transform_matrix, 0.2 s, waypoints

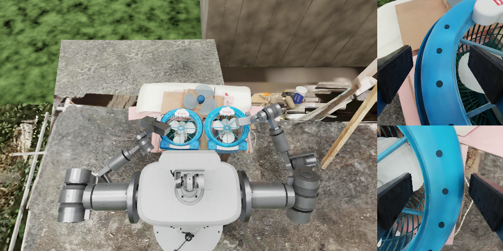R 522 -364 151, 38 0 -92, 16 -99 7, 59. L 559 146 132, 69 -34 -64, -43 -90 1, 57. Camera -147 10 1410, 46 -1 -89, -1 -100 1
right matrix: 0.912 0.156 0.380 0.522 0.170 -0.986 -0.002 -0.364 0.374 0.066 -0.925 0.151; gripper: 0.059
left matrix: 0.582 -0.430 0.690 0.559 -0.270 -0.903 -0.336 0.146 0.767 0.009 -0.641 0.132; gripper: 0.057

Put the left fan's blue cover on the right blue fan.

right matrix: 0.912 0.156 0.380 0.521 0.170 -0.985 -0.003 -0.364 0.374 0.067 -0.925 0.155; gripper: 0.057
left matrix: 0.582 -0.430 0.690 0.559 -0.270 -0.903 -0.336 0.147 0.767 0.009 -0.641 0.136
